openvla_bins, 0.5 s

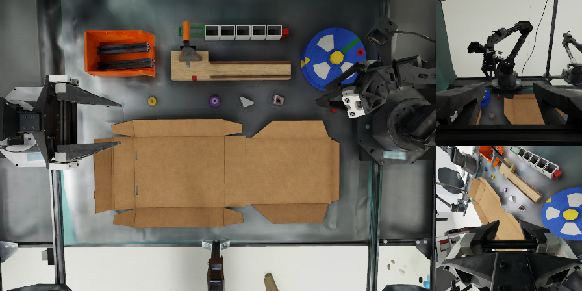R 234 -109 686, -72 6 69, 53 -60 60, 54. L -179 -36 533, 100 2 0, -2 100 3, 54. Camera 864, 1 3 -100

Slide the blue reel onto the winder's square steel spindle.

142 108 141 79 156 173 255 128 128 128 128 128 128 255
